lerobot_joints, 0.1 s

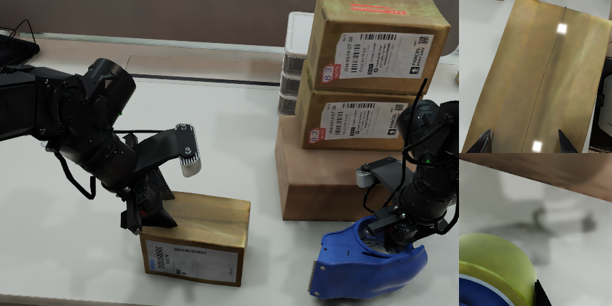R joints 10 99 69 -56 -3 -18, 314 -240 49, 4 6 -100, 44 -90 -3, 21. L joints -22 92 69 -45 27 51, 302 99 112, 10 -55 -83, -98 -21 2, 48. Camera -117 10 623, 73 1 -69, 5 -100 3
{"right_j1.pos": 10.3, "right_j2.pos": 99.0, "right_j3.pos": 69.0, "right_j4.pos": -55.9, "right_j5.pos": -3.4, "right_j6.pos": -17.6, "right_grip.pos": 24, "left_j1.pos": -21.7, "left_j2.pos": 92.0, "left_j3.pos": 68.7, "left_j4.pos": -45.0, "left_j5.pos": 27.0, "left_j6.pos": 51.0, "left_grip.pos": 55}

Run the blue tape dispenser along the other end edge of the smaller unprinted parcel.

{"right_j1.pos": 8.9, "right_j2.pos": 100.7, "right_j3.pos": 69.7, "right_j4.pos": -55.1, "right_j5.pos": -5.0, "right_j6.pos": -16.9, "right_grip.pos": 0, "left_j1.pos": -21.9, "left_j2.pos": 93.1, "left_j3.pos": 67.6, "left_j4.pos": -47.1, "left_j5.pos": 24.9, "left_j6.pos": 50.5, "left_grip.pos": 56}
